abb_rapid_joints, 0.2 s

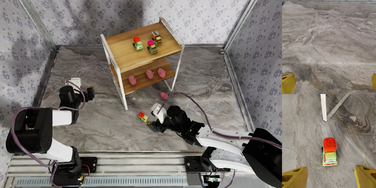R joints 47 68 17 18 -7 -5, 204 -56 74, 47 68 -56, 82 -57 0, 54. L joints 1 88 22 40 2 -1, 380 321 69, 89 3 -45, 4 -100 2, 93. Camera -112 -4 852, 50 0 -86, -1 -100 -1
T_ROB_R: MoveAbsJ [47.5,68.3,17.1,17.6,-6.8,-5.0], vmax, fine, tool0;
T_ROB_R: g_MoveTo 54.2;
T_ROB_L: MoveAbsJ [1.5,88.3,21.7,40.1,1.6,-0.6], vmax, fine, tool0;
T_ROB_L: g_MoveTo 93.0;

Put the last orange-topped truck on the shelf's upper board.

T_ROB_R: MoveAbsJ [48.4,75.8,17.5,24.8,-5.8,-4.4], vmax, fine, tool0;
T_ROB_R: g_MoveTo 54.9;
